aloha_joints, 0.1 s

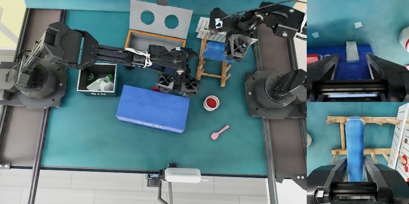R joints -32 -23 41 3 65 -25, 120 -249 154, 3 14 -99, 99 -14 1, 26. L joints -1 41 -29 -5 73 -80, -28 -82 69, -9 -8 -99, -16 -98 10, 49. Camera -277 6 836, 27 0 -96, 4 -100 1
[-0.018, 0.718, -0.505, -0.092, 1.280, -1.396, 0.75, -0.566, -0.397, 0.708, 0.058, 1.126, -0.436, 0.40]

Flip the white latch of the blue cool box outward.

[-0.018, 0.719, -0.488, -0.092, 1.261, -1.394, 0.15, -0.566, -0.368, 0.748, 0.060, 1.067, -0.441, 0.14]
